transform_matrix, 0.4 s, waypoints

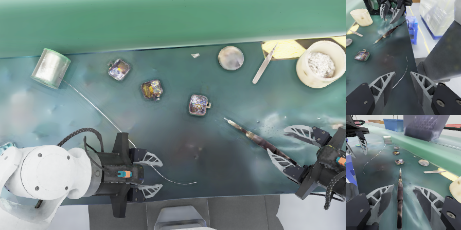R 185 -209 57, 54 63 -56, 76 -65 1, 49. L 140 42 52, -6 -67 -74, -100 9 -1, 34. Camera 126 11 812, 17 -1 -99, -7 -100 0
right matrix: 0.359 0.763 0.538 0.185 0.430 -0.647 0.630 -0.209 0.829 0.005 -0.560 0.057; gripper: 0.049
left matrix: -0.073 -0.996 -0.058 0.140 -0.734 0.093 -0.673 0.042 0.675 -0.007 -0.738 0.052; gripper: 0.034

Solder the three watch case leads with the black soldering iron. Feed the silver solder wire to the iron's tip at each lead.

right matrix: 0.359 0.766 0.532 0.181 0.432 -0.642 0.633 -0.206 0.827 0.003 -0.562 0.053
left matrix: -0.092 -0.993 -0.076 0.135 -0.732 0.119 -0.671 0.036 0.675 -0.006 -0.738 0.048; gripper: 0.033
